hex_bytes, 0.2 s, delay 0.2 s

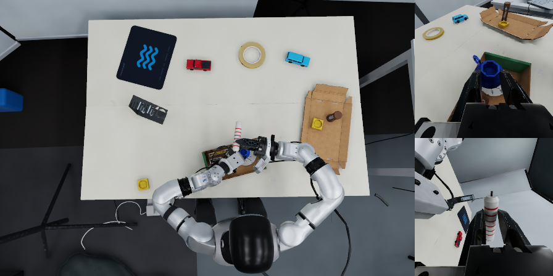R 99 949 88, -98 -4 17, 6 -99 16, 22. L 133 1124 62, 68 51 53, 59 4 -80, 30. Camera 1222, 0 99 11, 100 0 0

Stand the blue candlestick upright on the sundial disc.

800800800800800800FFF7FE8358348007E77C4FFF
